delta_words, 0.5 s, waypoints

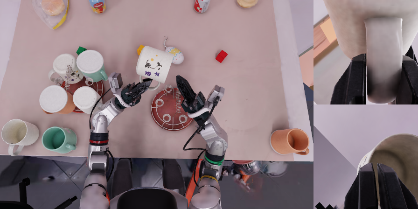R 77 549 219, -54 -40 74, 35 69 63, 4. L -9 614 236, 76 -52 39, -15 -72 -68, 19. Camera 853, 2 97 26, 100 -2 0

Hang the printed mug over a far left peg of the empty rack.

R right 8 down 18 near 19 tipaway 6 ccw 4 tipright 22 close 1 L left 1 down 10 away 12 tipaway 6 cw 2 tipleft 20 close 19
